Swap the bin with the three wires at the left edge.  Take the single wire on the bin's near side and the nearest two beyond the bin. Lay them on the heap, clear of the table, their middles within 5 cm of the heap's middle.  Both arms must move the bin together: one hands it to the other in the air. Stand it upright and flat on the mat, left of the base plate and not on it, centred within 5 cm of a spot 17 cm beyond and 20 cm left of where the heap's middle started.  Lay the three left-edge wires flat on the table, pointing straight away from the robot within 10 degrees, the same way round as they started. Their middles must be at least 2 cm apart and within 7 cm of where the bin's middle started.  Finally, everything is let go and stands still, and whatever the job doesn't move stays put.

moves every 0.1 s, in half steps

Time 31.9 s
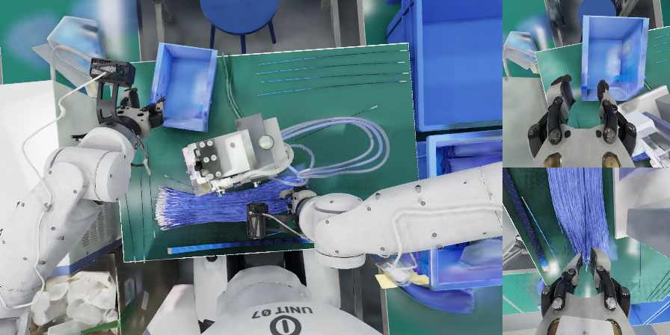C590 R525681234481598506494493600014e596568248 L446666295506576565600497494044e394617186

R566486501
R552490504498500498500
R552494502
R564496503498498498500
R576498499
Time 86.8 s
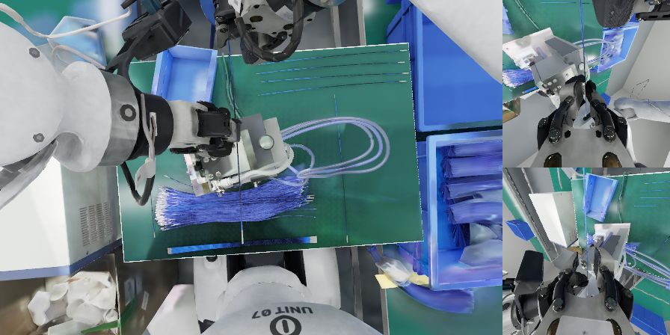C590 R493595291449586495586551506028e577537236 L499598266555583506583445510001e409531202

R494510498
R492512499
R492514497
R494508498500498500471
R498504498500498500471
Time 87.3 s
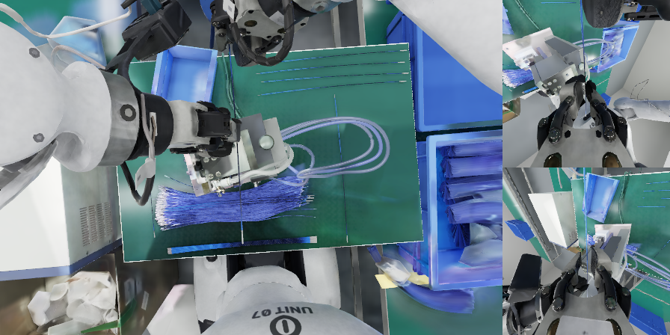C590 R492597291449586495586551506009e577538237 L498598266555583506583445510001e409531202

R498502498500500500483
hold
hold
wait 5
L500500500500500500518
L500500500500500500518
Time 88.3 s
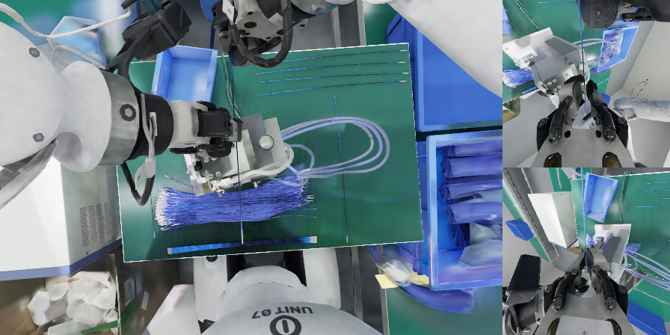C590 R491598291449586495586551506001e577538237 L499598266555583506583445510010e409531202

L500500502500500500514
R504500502
R504500502
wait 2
L494496500
L488490499
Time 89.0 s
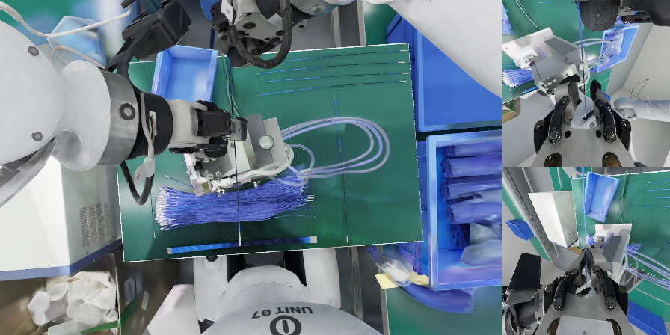C590 R491598291449586495586551506001e578538236 L498598266555583505583445509018e409531201

R512502501 L474486498
R524502502 L460482499
R550504502 L444484498
R568504501 L434484497
R550502502 L456488499
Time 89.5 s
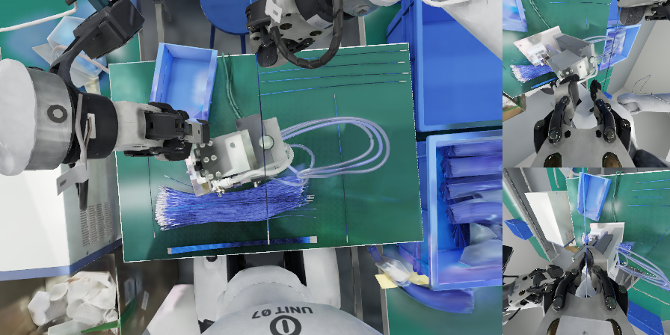C590 R502598291449586495586551506001e585537235 L487595265555584505583445510018e403533196

R548502501 L462494499
R558504498 L452502495
R576504503 L444504494
R546502501 L466502496
R546502501 L468508496500498500500
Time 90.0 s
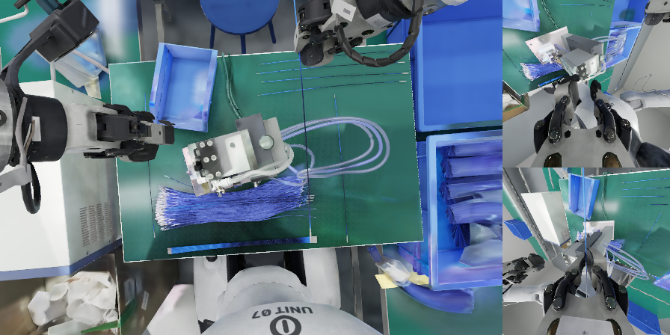C590 R515599292449586495586551506001e594537232 L476596264554584506583445510018e398537191

R558506498 L458516493
R576506503 L450518492500500502500
R546504501 L468510494
R544508499 L470516494
R559514494 L460526493502500502500
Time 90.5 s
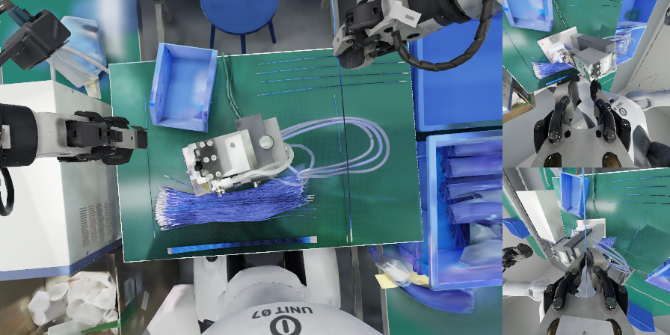C590 R529601292449586495586551507001e603538229 L466601263553585507584447510018e395541187

R574516497 L453534491
R542510499 L474518492
R540516497 L474520492500500502500
R553524492 L467530490
R569530491 L459538489500498504500
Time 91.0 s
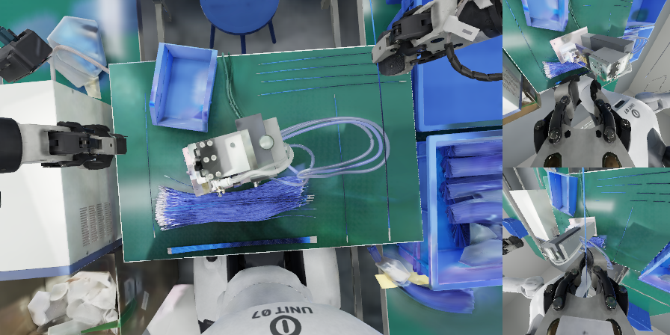C590 R543606291449586495586551507001e611540225 L456608262550586507586450510018e391546184

R541518493 L474522492
R539520493 L478522492500500502500
R549530491 L472532492502500504500
R565538491 L467542490502500506500
R541524493 L480526493
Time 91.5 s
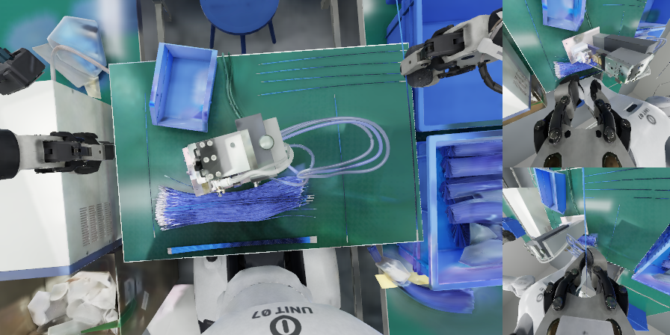C590 R556613289449586495586551506001e619544221 L449616260546589508588454510018e388550181

R537524491 L486530495500500504500
R545534487 L482542495501500508500
R555544488 L481550491501500510500
R545550485 L487556489501500512500
R535558482 L491562491503498516500
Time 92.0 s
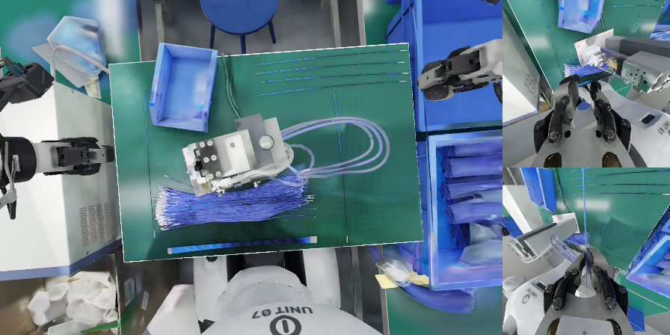C590 R567623286449586495586551507001e626549217 L443627260537592511592462509018e387552180

R525556480 L495558490501498514500
R514560479 L497556488501500514500
R506566476 L497560492501500516500
R504572472 L501564490501500518500
R501544482 L501540490499500512500
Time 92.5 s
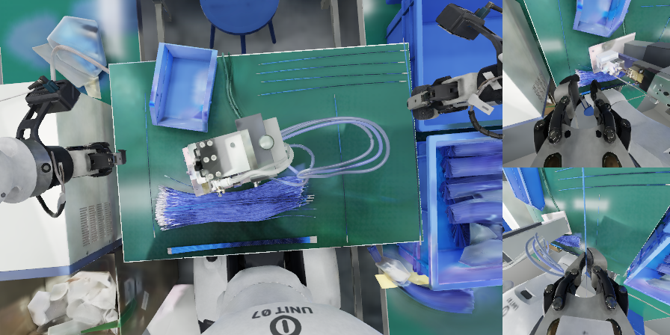C590 R570638281449586495586551506001e630555215 L441641259523596514596475510018e388551184

R499544482 L501538488499502510500
R497558482 L496548494503500514500
R498574470 L499562488501500516500
R497548480 L501540488499500510500
R495548482 L501540488499500510500
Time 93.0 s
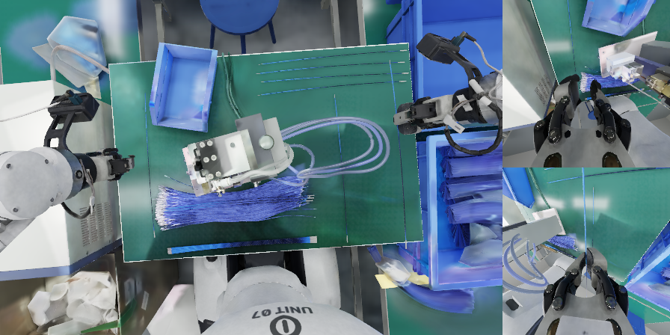C590 R570650277449586495586551506001e632559216 L440652258512598516598486511018e390551189

R491560483 L498550494501500512500
R492574473 L499562488499500512500
R495546482 L501538490499500508500e500514522
R491546483 L501538488500502506500
R485560487 L501550492502500506500
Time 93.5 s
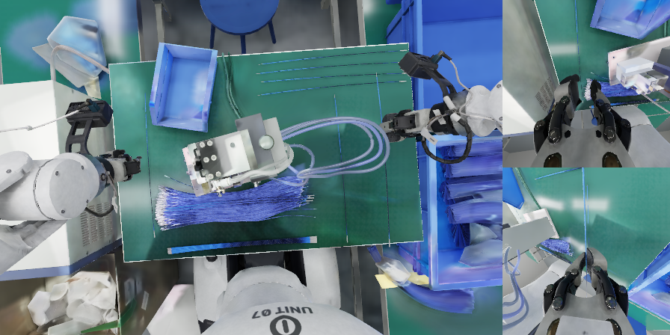C590 R568664273449586496586551506001e632563219 L438663258504598518599494511018e391552195

R482574477 L497562488499500510500
R487546483 L501538488498500506500
R489542487 L501538490498500504500
R486546493 L498542496500500504500
R489550487 L497546490500500504500
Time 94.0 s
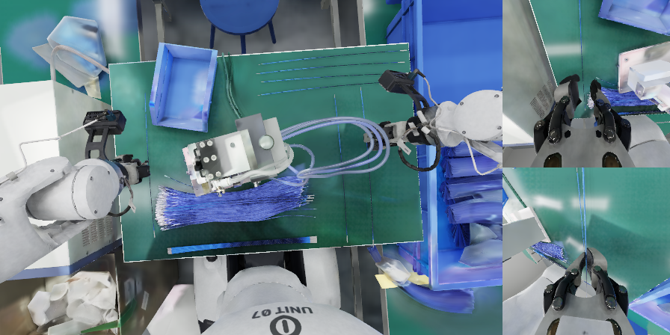C590 R565676270449586495586551506001e629567224 L438674256499598518599499510018e393556202

R491536491e495524514 L497534492500498504500
R492528495 L498528494
R494524498 L498524498500500502500
R496522498 L498522496
R496518498 L500518496500500502500
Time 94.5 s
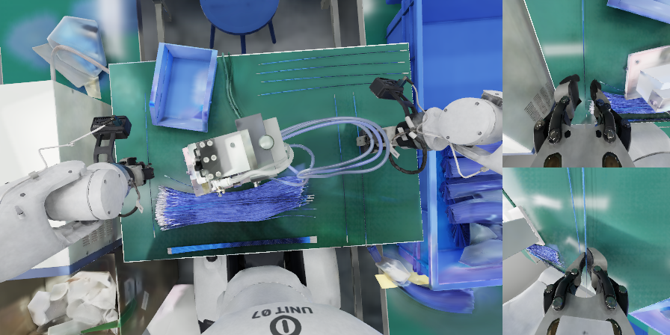C590 R564683269449586495586551506001e628571227 L437681255496598518599502511018e393559206

R498516500 L500516498
R498510500 L498510500
R498508500 L498510498
R498508502 L500512500500500502500
R500510502 L500514498e509500515
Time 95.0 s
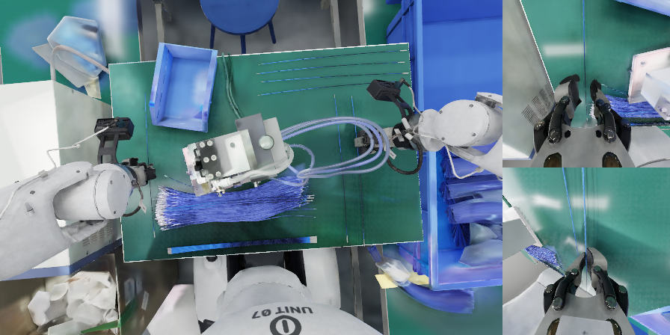C590 R563686269449586495586551506001e628572228 L437684255495598518599503511018e394561208

R500506502 L500508498
L498504498
hold
hold
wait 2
R500500500500498500514 L500510500
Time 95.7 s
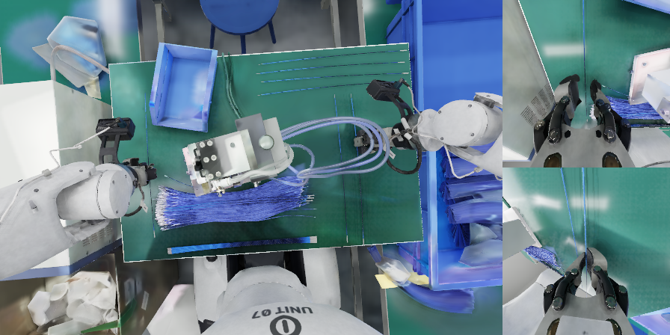C590 R563686269449586495586551506002e627572228 L436685255495598518599503511018e395561209

R500500500500498500508 L500520500
R500500500498500500508 L500522498
L500520500
L500514500
L500508500
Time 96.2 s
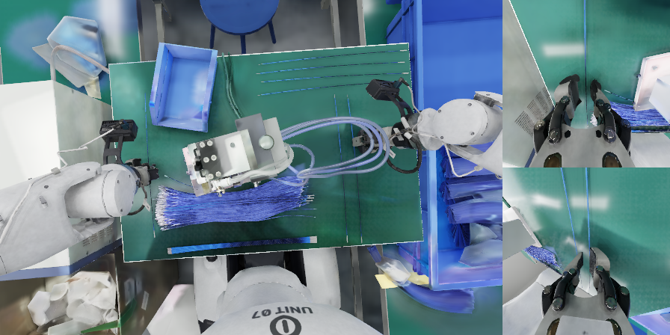C590 R563686269449586494586551507011e627572228 L436690254494598518599504511018e396563211

R504492500 L502504500
R508484501 L502504502
R518468503 L502504502
R524458502 L500504500
R516472505 L502504500
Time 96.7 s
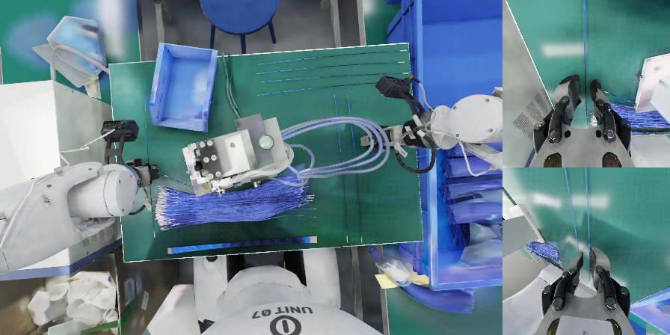C590 R567680269449586494586551506011e630570225 L436691255495598518599503511018e396564212

R510482505
R510482499 L500506500
R508486501 L500504500500500500482
R502494502 L500504500500500500482
L500502498500500500491
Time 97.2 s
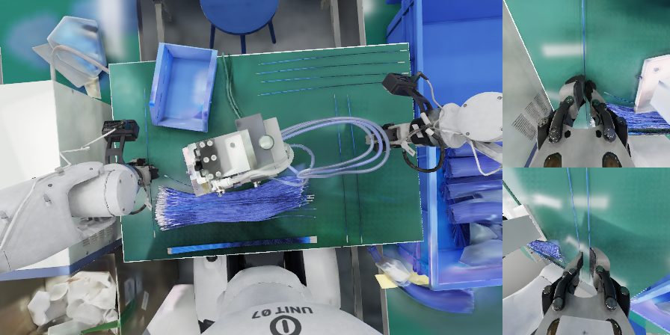C590 R568678269449586494586551506011e631569223 L436691255495598518599503511001e396564212

hold
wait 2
L500488498
L500478498
L500480500
L496482502
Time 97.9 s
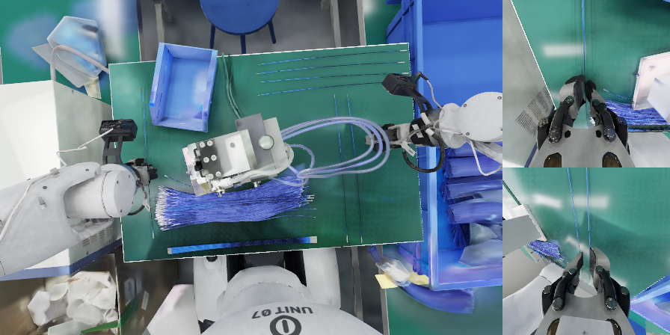C590 R568678269449586494586551506011e631569223 L436689255494598518599504511001e395562211

L492484499e501482492
L494482502e500482494
L496484502
L496486502
L494486500
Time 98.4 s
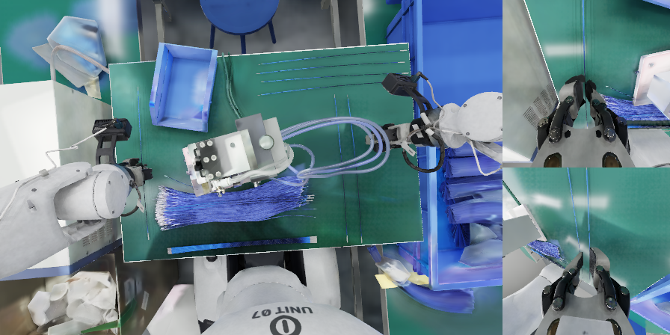C590 R568678269449586494586551506011e631569223 L434685254494598518599504511001e395559209

L496486500
L500490500
L500494502
hold
hold
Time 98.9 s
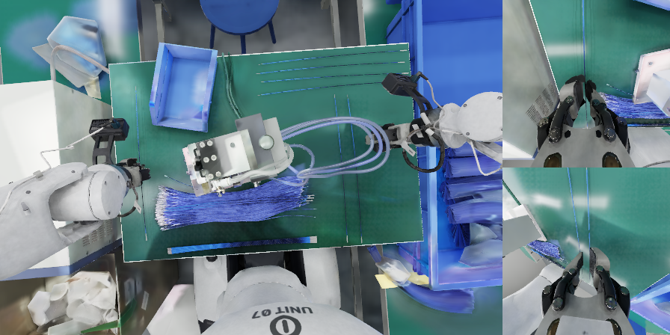C590 R568678269449586494586551506011e631569223 L434684254494598518599504511001e395558208

hold
hold
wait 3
R502490504 L504490500500500498500
R503478510 L504482502500500496500
R508456525502500500505 L508462507501500490500
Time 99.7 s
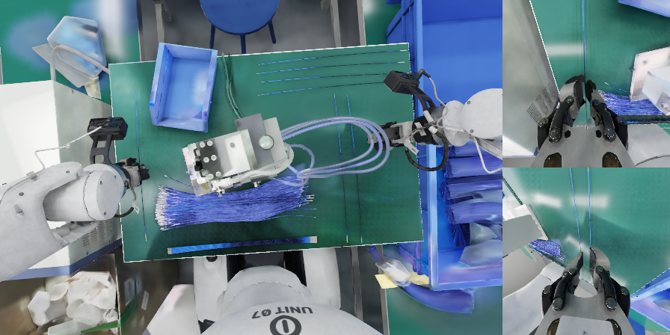C590 R569675270449586493586551507012e631567222 L434681254497598518599501511001e394557205

R512438533502500500505 L507448509501500486500
R515416545502502500508 L511426515503498480500
R514404553502502500505 L513412517504498476500
R516396557504500500508 L515402521506498474500
R516396555504500500506 L514400523506498474500e472516420
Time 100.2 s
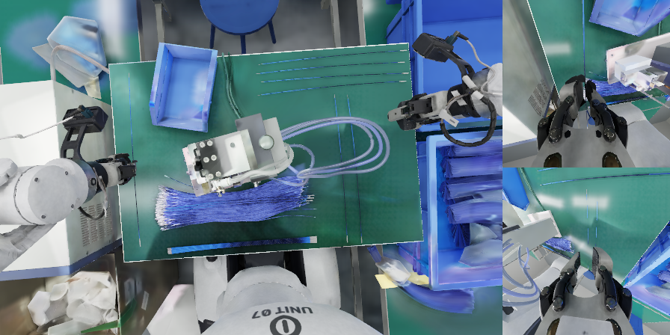C590 R573653280449586493586551506023e630561220 L439662256516597518598482512001e388554189

R506396553504500498507 L517400521506498474500e475524430
R496398550 L518398523506498476500
R481398545 L518398525506498478500
R471400540 L520400523505498480500
R455400535 L522400524505498482500
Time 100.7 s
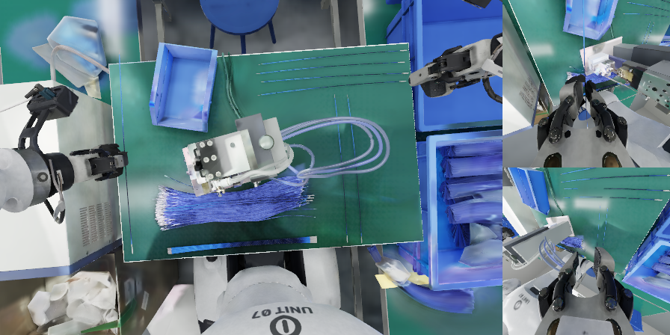C590 R569628291450586494586551506028e624552222 L446638260535591520592462511001e385557178

R448402532 L525400522505498482500
R444404530 L523402522505498484500e500498494
R444404528 L525402522503498484500
R436414524 L531406520503500484500
R426422519 L533412518503500488500
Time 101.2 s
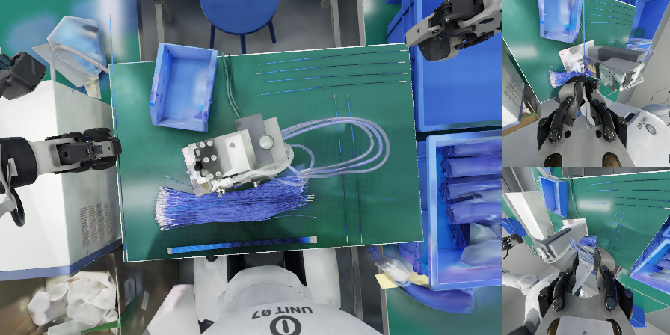C590 R554605297450586494586551507028e613544227 L454614264549585522585448511001e386554177

R425444509 L537432515503500492500
R430462503 L539448513502498496500
R436472499 L539460511502498496500
R432476497 L545470509
R428480495 L551476510
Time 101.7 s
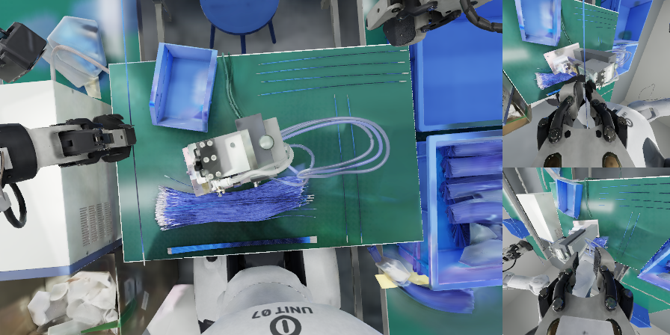C590 R537596297450586495586551507028e603539230 L465602266553582524582444511001e389547181

R426482493 L556480506
R454490497 L534490502
R454490497 L538494503
R442486498 L552494506
R424482493 L564492505
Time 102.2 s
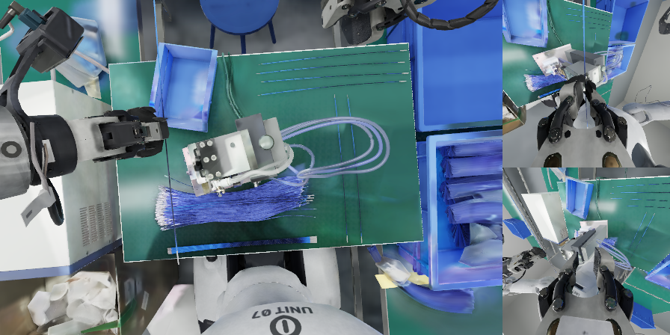C590 R523592296450586495586551507028e595537232 L477598268552582524582444511001e395540186

R452490497 L538498501
R452494497 L538500501
R440492496 L550500506
R430492491 L556500504
R454496497 L536502503
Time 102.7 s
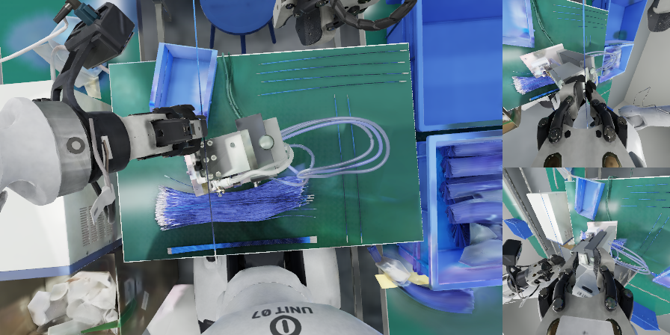C590 R509589295450586495586550507028e586536234 L489597268552582523582444511001e400535192

R464498499 L528502504e511496521
R464498499 L528502504e511498521
R464500495 L528502502
R472502496 L522502504
R478500498 L518500503
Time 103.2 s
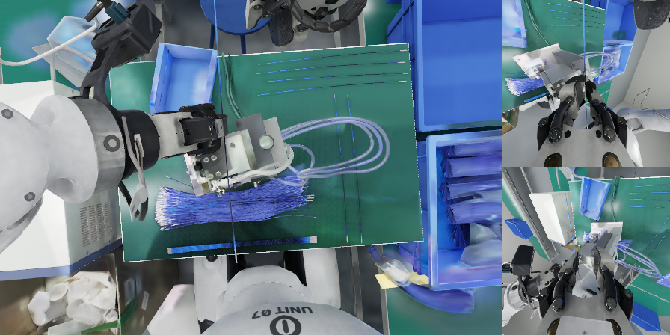C590 R502589294450586495586550507028e581537235 L495598269552582523583445511001e403533196

R482500499 L512500503
R484500499 L510500503
R486502499 L510502503
R486502499 L512502503
R486502499 L512502503
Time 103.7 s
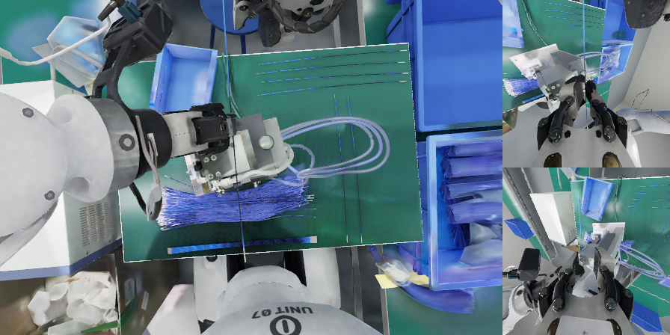C590 R498589294450586495586550507028e578537236 L497598269552582523583445511001e404533197

R486502499 L510500503
R490502499 L506500502
R496500500
hold
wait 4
R494510500
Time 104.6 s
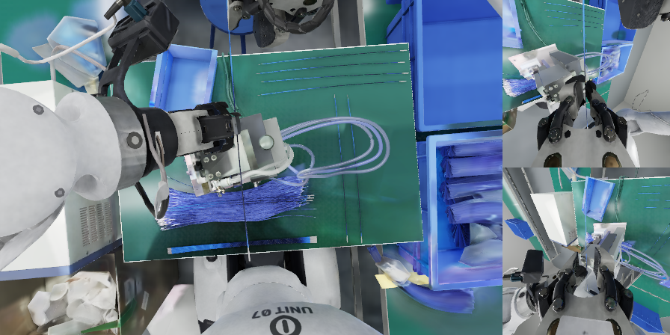C590 R497589294450586495586551507028e577537236 L498598269552582523583445511001e405532198

R488518499
R484524497
R484524497
R488520497
R490516497
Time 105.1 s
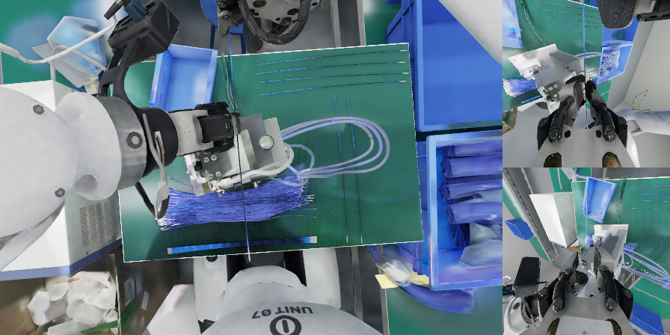C590 R494594294450586495586551507028e576539237 L498598269552582523583445511001e405532198

R492514497
R494510498
R494510498
R494510498
R494512498
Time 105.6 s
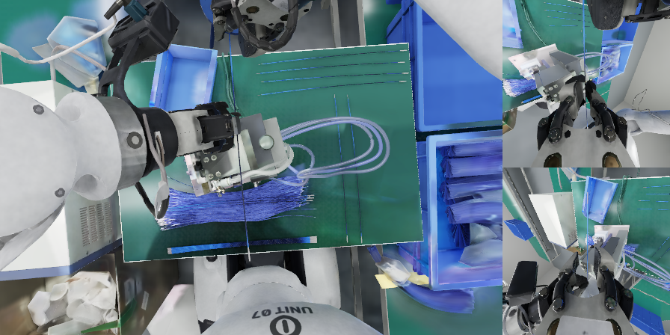C590 R492596294450586495586551507028e576539238 L498598269552582523583445511001e405532198

R494510498
R496506498498500500472
R498504498500500500472
R500502500500500500483
hold
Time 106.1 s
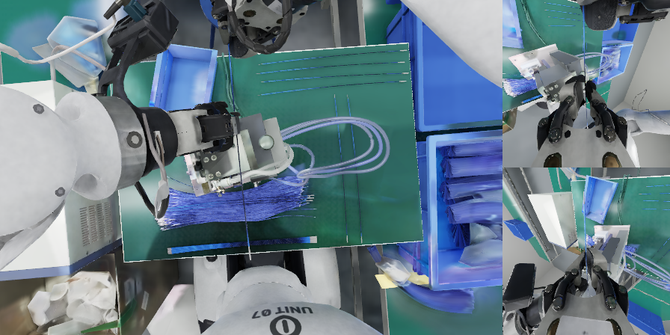C590 R492597294450586495586551507002e575540238 L498598269552582523583445511001e405532198

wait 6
L500500500500500500518
L500500500500500500518
L500500500500500500514
hold
hold
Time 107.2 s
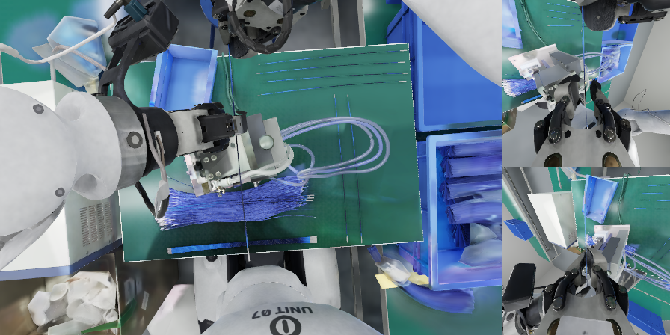C590 R492597293450586494586551507001e576540238 L498598269552582523583445511018e405532197

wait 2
L494496498
L488490497
R512500501 L470486498
R524502500 L456486497
R550504502 L440484496
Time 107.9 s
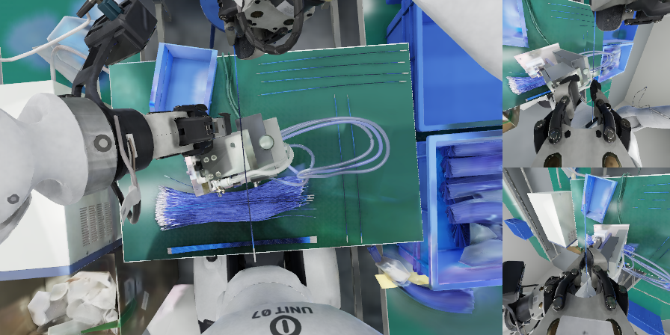C590 R495597293449586494586551507001e578540238 L492595268552582523583445510018e402534194

R570504505 L430486495
R552502504 L452490499
R550504502 L458498501
R562506500 L450504502
R580506506 L439506506
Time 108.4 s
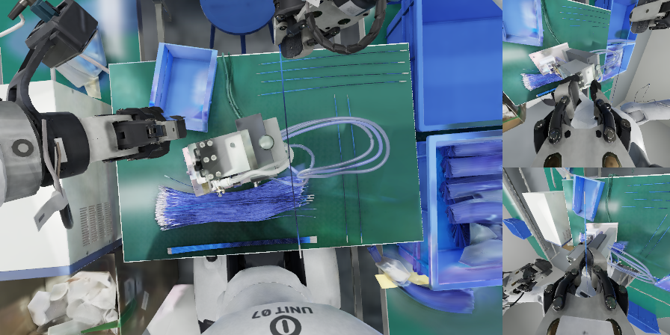C590 R510598294449586494586551507001e589539235 L479595267552583523583445510018e396539188

R550502502 L464504503
R548504499 L465508508500498498505
R560506498 L455516509500500498505
R578506504 L445520512
R548504501 L465512508
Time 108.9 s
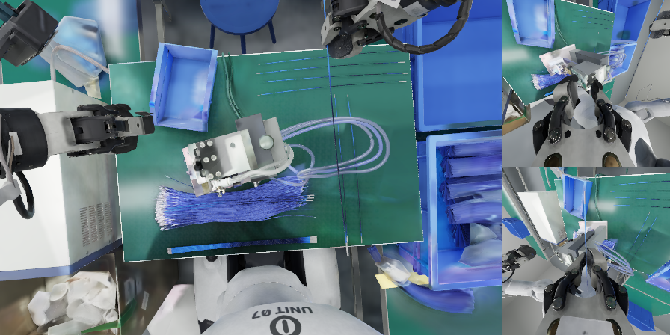C590 R524599295449586494586551507001e598539232 L468598269552582523582444510022e392544185

R548508499 L467518510500498500506
R560514496 L459528513500500500506
R576518501 L451536519
R546512499 L469524512
R544516497 L469524512498498500507
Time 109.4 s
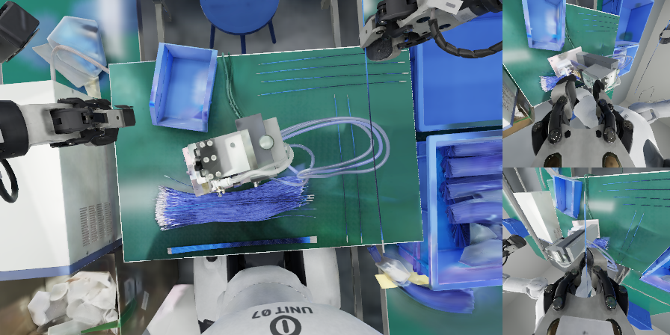C590 R537603295450586495586551507001e606541229 L460604272552582523583445510029e390547184

R555524494 L461532515500500500507
R571532495 L451540519
R542520495 L467526510
R542522495 L471526510500498500506
R553530494 L467532514502500502506
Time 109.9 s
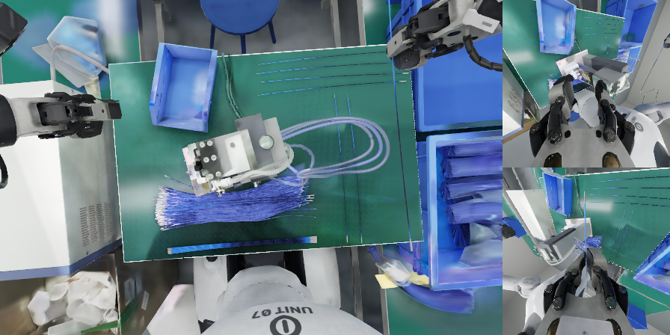C590 R550609294450586495586551508001e613543226 L452611275552582524583445509038e389550185

R569538493 L461542517
R543524493 L475528512
R540524495 L479530511502498504500
R551534492 L479534515505500508500
R563542490 L477542514503500510500
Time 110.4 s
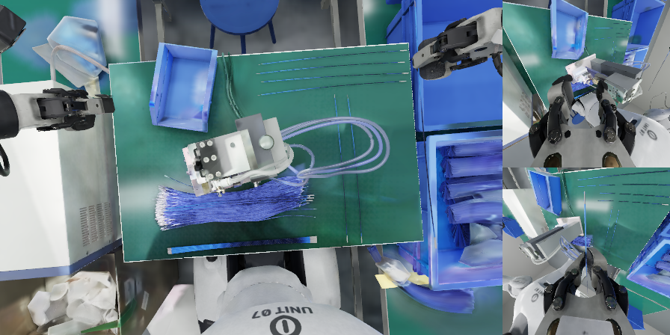C590 R563617292450586495586551507001e620548223 L445619279548584526585448508040e389551186

R551550488 L483544515505500514500
R541558485 L489546515509502517500e499506510
R533556484 L497542510507502515500e499508510
R521562483 L501540508507502515500
R509568481 L501540508509502517500
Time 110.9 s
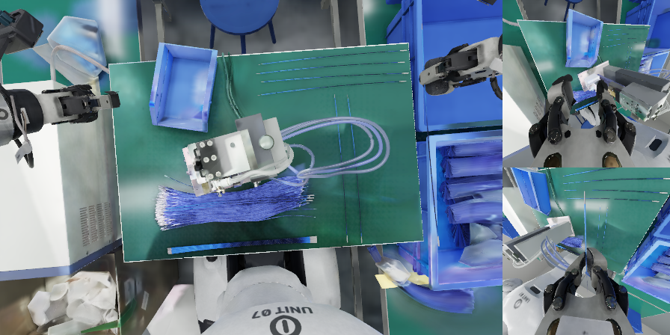C590 R571630290450586495586551507001e626553220 L442628284536587533592460504040e389552189

R508574476 L504542506509504517500
R504574476 L504544506509504517500
R502574478 L503544508509502519500
R500576476 L504544506509502519500
R499550482 L502528502503502510500
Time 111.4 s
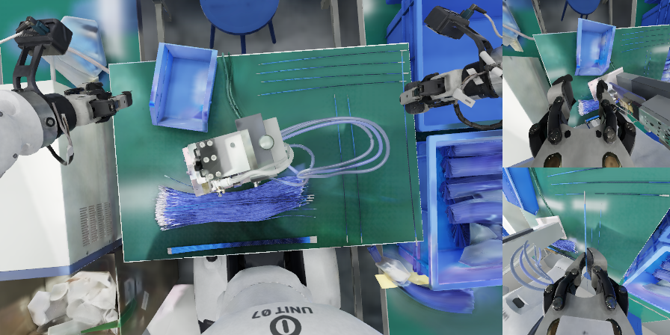C590 R572647285450586495586551507001e629559221 L443637287524588540597474499040e391550194

R499550482 L502530502503502510500
R499560486 L499536508507502515500
R500576478 L504544506509504519500
R501552482 L502530502505502512500
R499552484 L504530500503502508500
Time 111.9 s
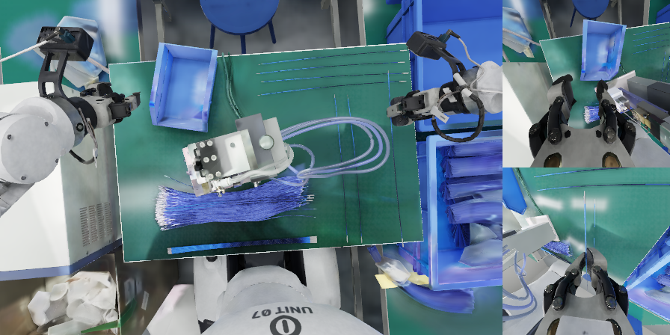C590 R571661282449586495586551507001e629563223 L442644290515588546599485496040e394550199

R499562488 L503538508505502510500
R499576482 L506548506505502514500
R501550486 L504532502503502510500
R501546488 L508534503502502506500
R498550494 L507538509504502506500
